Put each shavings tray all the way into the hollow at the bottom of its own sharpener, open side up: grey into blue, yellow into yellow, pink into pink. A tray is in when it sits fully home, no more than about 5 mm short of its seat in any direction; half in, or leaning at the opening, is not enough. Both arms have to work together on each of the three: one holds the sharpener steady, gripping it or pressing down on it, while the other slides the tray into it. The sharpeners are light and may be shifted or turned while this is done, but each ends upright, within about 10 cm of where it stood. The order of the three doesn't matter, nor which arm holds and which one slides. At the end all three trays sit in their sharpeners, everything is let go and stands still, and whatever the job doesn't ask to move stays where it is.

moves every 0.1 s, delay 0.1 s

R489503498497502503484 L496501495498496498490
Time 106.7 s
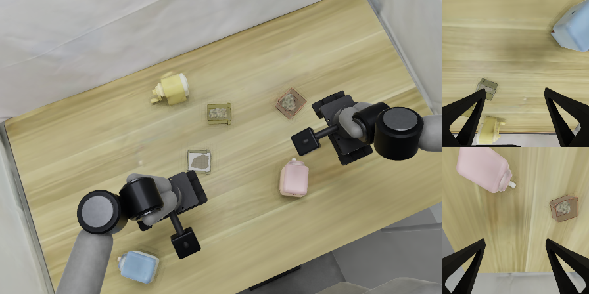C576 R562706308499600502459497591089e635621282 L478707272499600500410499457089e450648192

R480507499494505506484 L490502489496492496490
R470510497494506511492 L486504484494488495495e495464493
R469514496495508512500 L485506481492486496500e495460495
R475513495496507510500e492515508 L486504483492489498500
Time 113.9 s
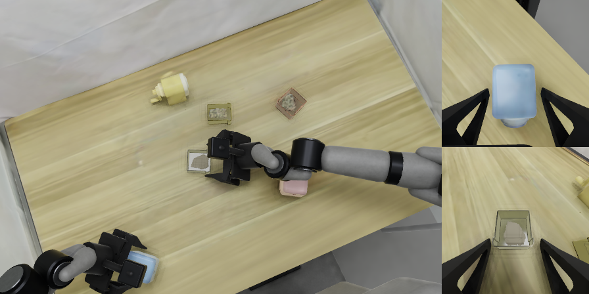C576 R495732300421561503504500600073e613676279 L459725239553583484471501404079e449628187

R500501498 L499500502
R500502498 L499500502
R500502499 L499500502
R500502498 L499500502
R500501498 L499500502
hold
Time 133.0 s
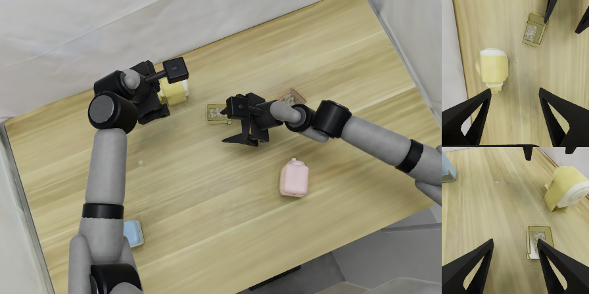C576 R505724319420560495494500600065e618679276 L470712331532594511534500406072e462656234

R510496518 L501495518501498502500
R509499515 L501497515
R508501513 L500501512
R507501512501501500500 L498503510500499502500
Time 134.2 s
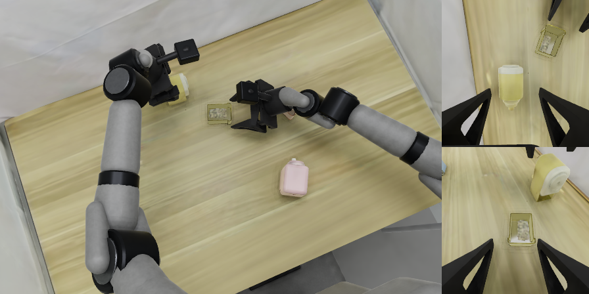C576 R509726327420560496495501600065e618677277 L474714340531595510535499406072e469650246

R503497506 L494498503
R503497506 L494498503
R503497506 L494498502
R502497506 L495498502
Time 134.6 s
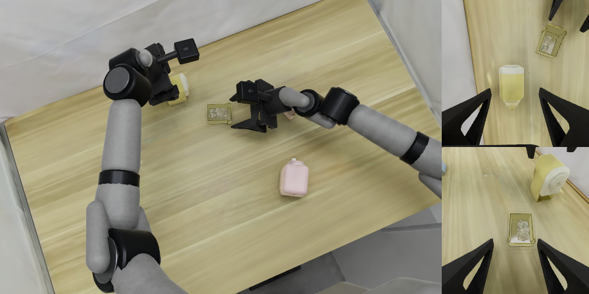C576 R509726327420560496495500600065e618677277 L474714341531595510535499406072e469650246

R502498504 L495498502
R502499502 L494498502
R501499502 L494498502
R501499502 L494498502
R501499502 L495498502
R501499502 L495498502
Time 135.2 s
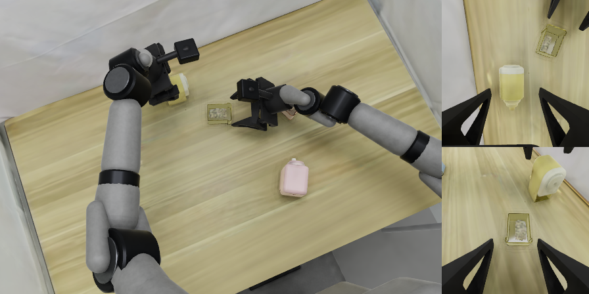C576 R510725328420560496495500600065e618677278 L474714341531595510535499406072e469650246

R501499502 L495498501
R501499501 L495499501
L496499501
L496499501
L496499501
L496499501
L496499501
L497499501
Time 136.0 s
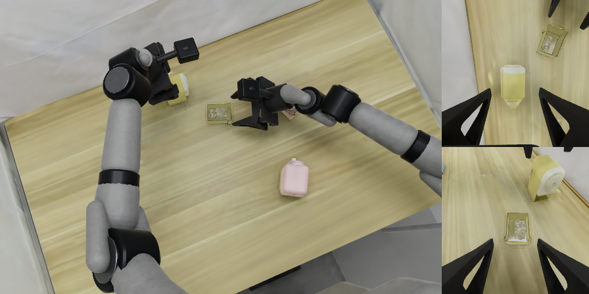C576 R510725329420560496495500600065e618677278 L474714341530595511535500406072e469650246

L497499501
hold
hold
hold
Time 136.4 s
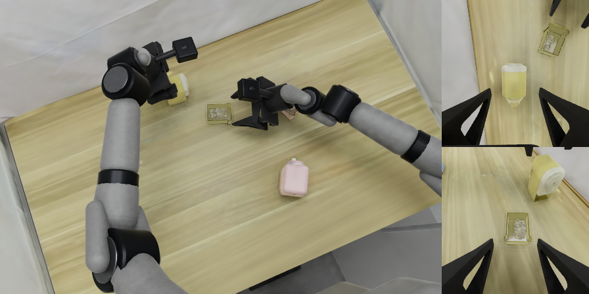C576 R510725329420560496495500600065e618677278 L473713341530595511535500407072e469650246

hold
R498506501500501500500 L499510500
R497511502 L499518501
R495512501 L502520501499501500500
R495506500 L506514500
R495505498500501501500 L506511501
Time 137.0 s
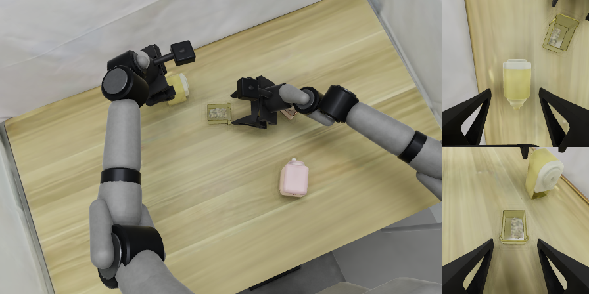C576 R510728330420560497497500600065e617678278 L472718342529595511535500406072e470651247

R495506498 L503510501
R496508498 L503511501
R497507498 L504511500
R496505498 L504509500
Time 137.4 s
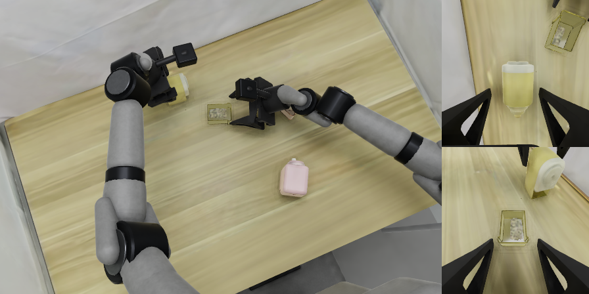C576 R509729331420560498497500600065e616679277 L472722342529595511535500406072e472652249

R496505498 L504507500
R496505497 L503507500
R497505497 L504508499
R497505498 L504508499
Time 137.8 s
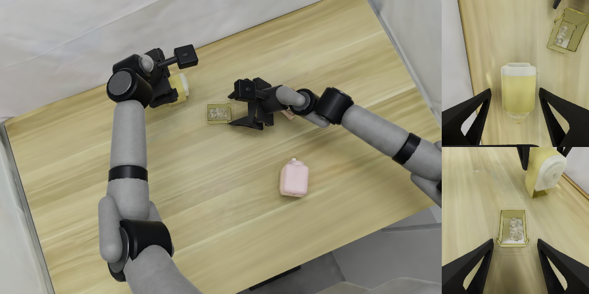C576 R508730331420560498497499600065e615679277 L472724343529595511535500406072e473653249

R498505498 L503505499
R498503497 L503503500
R497502497 L502502500
R497502497 L502502500
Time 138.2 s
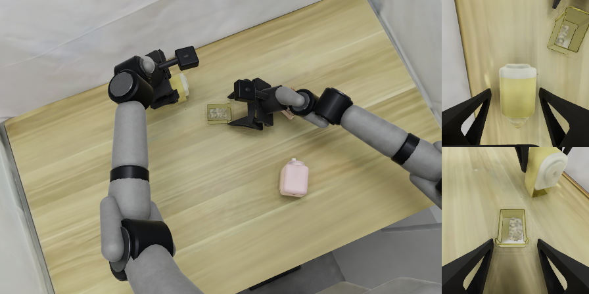C576 R508731331420560498497499600065e615680277 L473725342529595511535500406072e473653250

R498502497 L502502500
R498502498 L502502500
R498502498 L502501499
R498502497 L502501499
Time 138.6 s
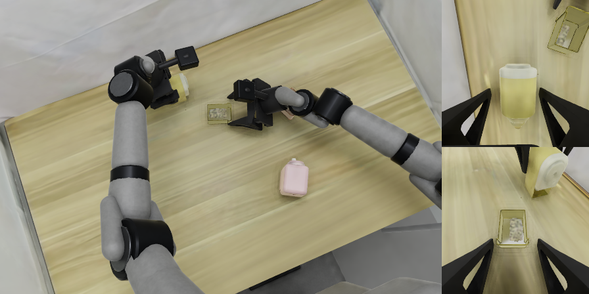C576 R508731331420560498497499600065e614680277 L473725343529595511535500406072e473653250

R498502497 L503502499
R498502497 L503502500
R498502498 L503502500
R498502498 L503501500
R499502498 L502501499
R499502498 L502501499
R499502499 L503502499
L503502500
L503502500
L502501499
L502501500
L501502499
L502501499
L502501500
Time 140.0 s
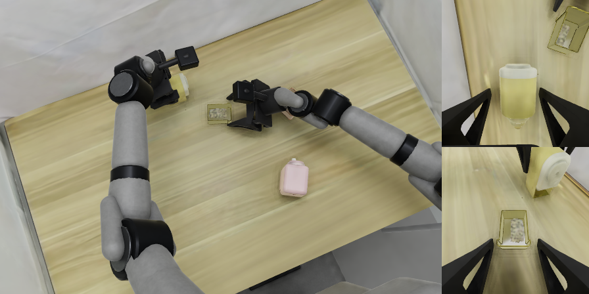C576 R507731330420560498497500600065e614680277 L473725342529595511535500406072e473653250

L502502499
L502501499
L502501499
L502501500
L502501500
L502501499500500500494
L502501499500500500494
L503501500500501499489
L503501500500501499489
L502501499500500500489
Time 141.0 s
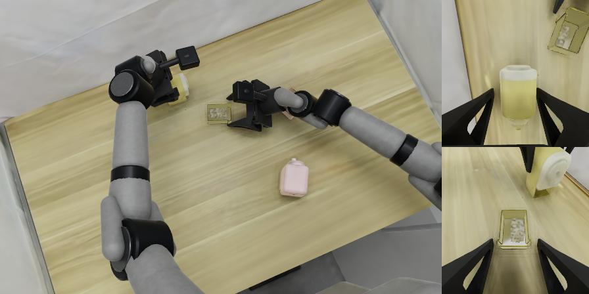C576 R507731330420560498497500600065e614680277 L473725343529595511534501406060e474653250

L501501499500500500489
L502501499500500499489
L503501500500500499489
L502501500500500500489
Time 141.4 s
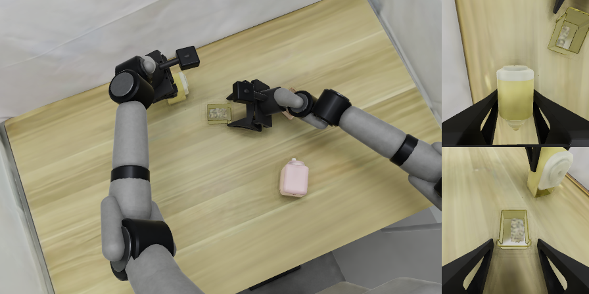C576 R507731330420560498497500600065e614680277 L473725343529595511534501406044e474654250

L502501499500500500489
L502501499500500499494
L503501500500500499494
L503494494499501500494
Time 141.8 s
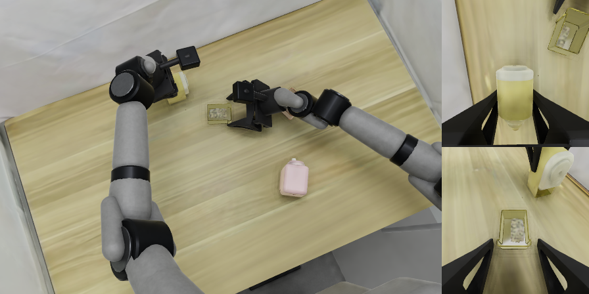C576 R507731330420560498497500600065e614680277 L473725343529595512534501406043e473654249

L503487487499502500505
L504488475499504499500
L502494466499505499500
L500500470498504500500
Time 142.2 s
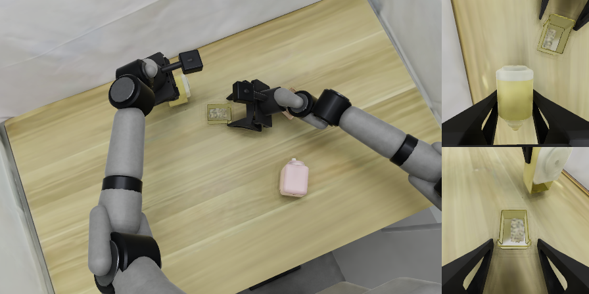C576 R507731330420560498497500600065e614680277 L475720338529595512530503405043e468653243

L500506473498503500500
L502504477499503499500
L506502479499503499500
L503502483499502499500
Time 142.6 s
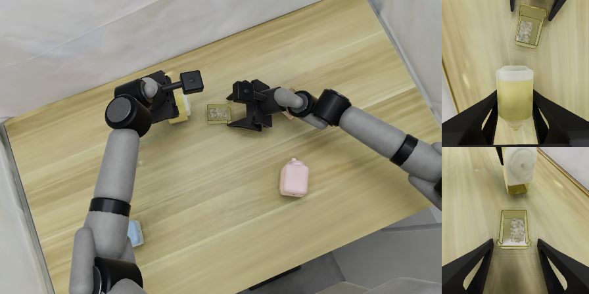C576 R507731330420560498497500600065e614680277 L475721328529595509525501403043e462653235

L503502488
L503504490500502499500
L504505491
L505505492
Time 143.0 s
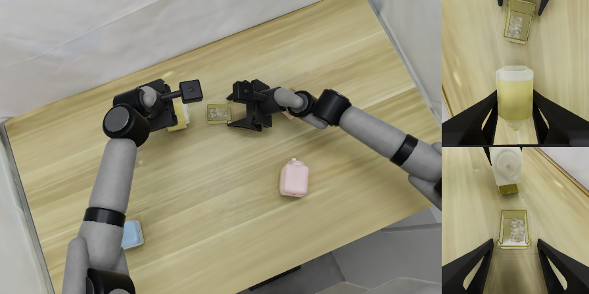C576 R507731330420560498497500600065e614680277 L475722324529595508524501403043e460653231

L505503494
L505503495
L504504496
L504505496
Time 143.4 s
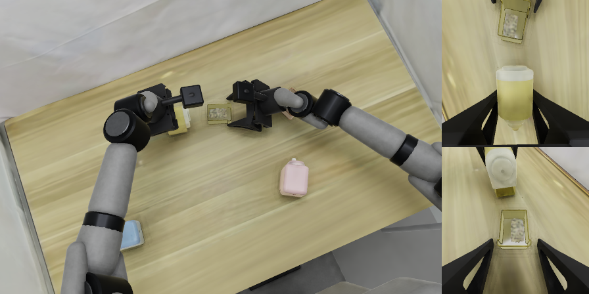C576 R507731330420560498497500600065e614680277 L475724322529595508523501403043e459653229

L504504497500501499500
L504502498
L504501499
L503501499
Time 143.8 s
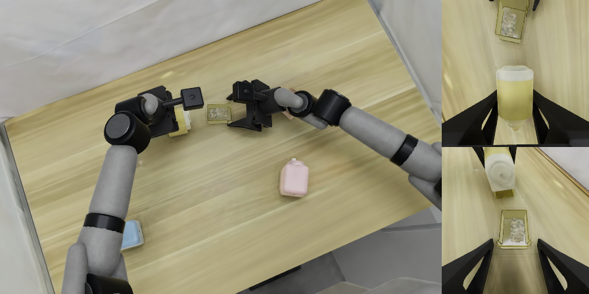C576 R507731330420560498497500600065e614680277 L475725322529595508523501403043e459654229

L503501499
L503500499
L503501498
L503501498
L503500499
L503500499
L503500499
L503500499
L503500499
L503500499
L503500499
L503500499
L502500499
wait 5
R500500500500500500494 L501500500500500500514
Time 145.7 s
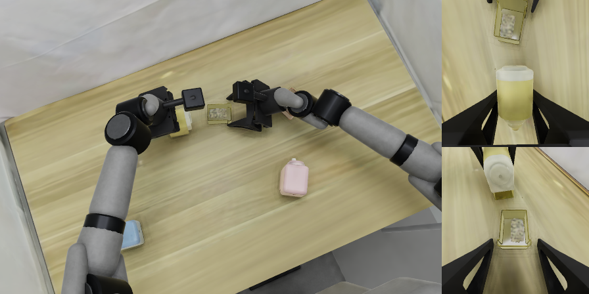C576 R507731330420560498497500600065e614680277 L476725321530595508522501403043e459654229

R500500500500500500494 L501500500500500500513
R500500500499500500489 L500501500500500500509
R500500500499500500489
R500500500500500499489
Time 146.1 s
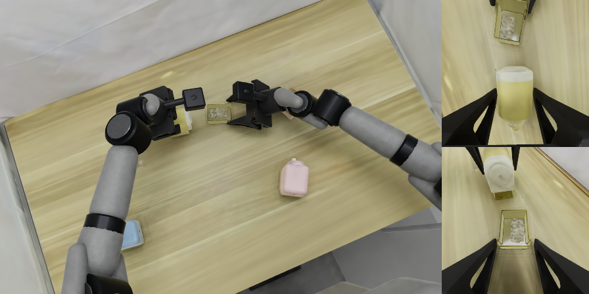C576 R507732330420560498497500600052e614680277 L476725321530595508522501402055e459654229

R500499500500500500489
R500499499500500500489
R500499500500500500489
R501499501500500500494
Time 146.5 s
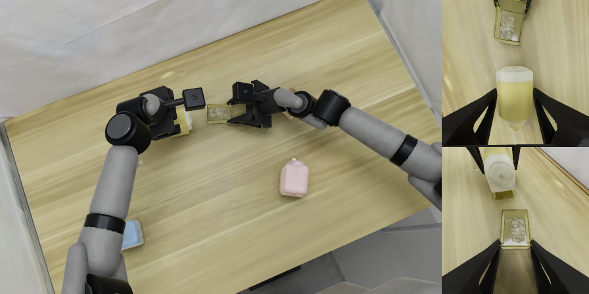C576 R507732330420560498497500600043e614680277 L476725321530595508522501402055e459654229

R501499501500500500494
R496493499500502500494 L499500499500500498500
R491489498500503500505 L497500499501500496500
R489487497 L496501499501500495500
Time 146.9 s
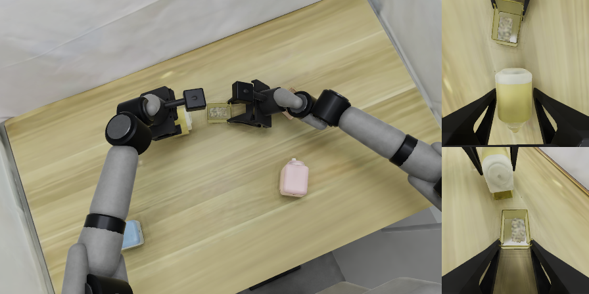C576 R507731330420560500499499600043e614680277 L477725321532594508521501402055e459654229

R492491498 L494501499
R494496500500502500500 L496501498499499498500
R493499500 L498500499
R491500498 L496500499500499498500
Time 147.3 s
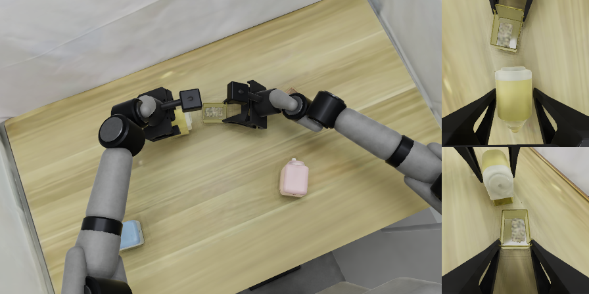C576 R504730329420560501501499600043e613681277 L476725321535593509521501402055e459655228

R493501499499501500500 L497500499
R496502501 L497500499500499498500
R496501502 L496500499
R495502501501501500500 L496501499500500498500
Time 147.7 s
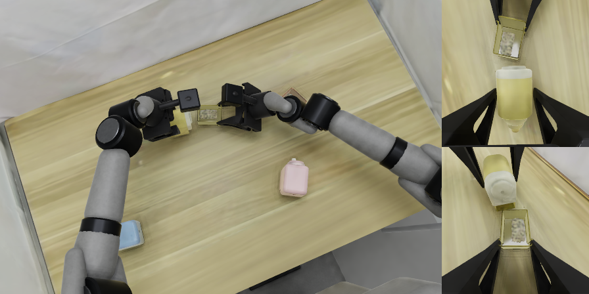C576 R501730328420559501502501600043e610682277 L476725321538592510521501402055e459655228

R496501501 L496501498
R497500501 L497501498
hold
hold
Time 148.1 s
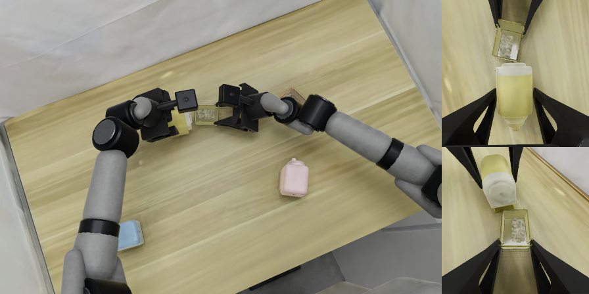C576 R500731328420559502503500600043e609683276 L476725321539592510521502402055e459655228

L498499499
hold
hold
hold
hold
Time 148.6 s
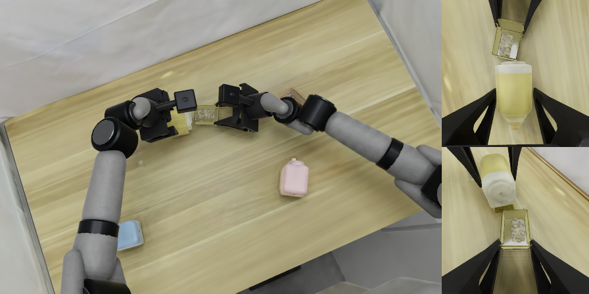C576 R500731328420559502503500600043e609683276 L475725321539592510521501402055e459655227

hold
L500500501500499499494
L500500501500499499494
L500501500500500500489
L501501499499500500489
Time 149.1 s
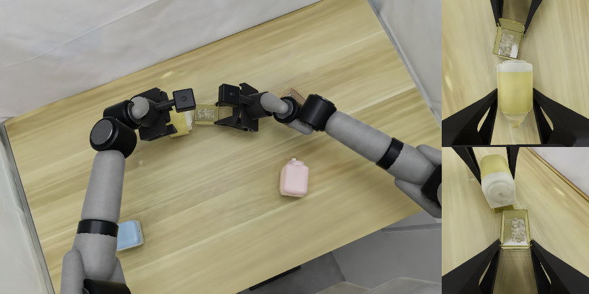C576 R500730328420559502503500600043e609682277 L475725321540591510522501402047e459655227

L501501499499500500489
L501501500500500500489
L501502500500500500494
L501501500500500500494
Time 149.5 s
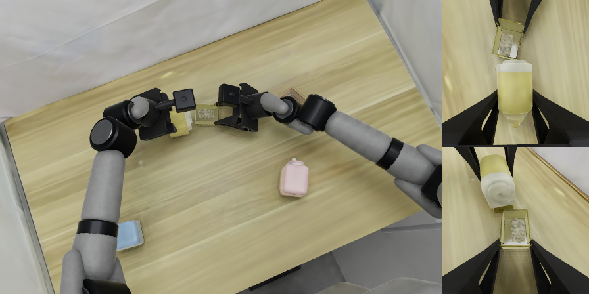C576 R500730328420559502503500600043e609682277 L475725321540591510522501402043e459655227

L501494500500500500494
L502487500500500500505
L501490500
L502493502
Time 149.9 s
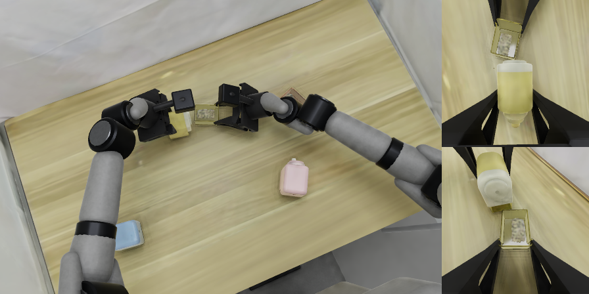C576 R500730328420559502503500600043e609682277 L475723320540591509522500403043e458655227

L502497501
L503498501
L503498501
L503498501
L503498501
L503498501
L502498501
L501499501
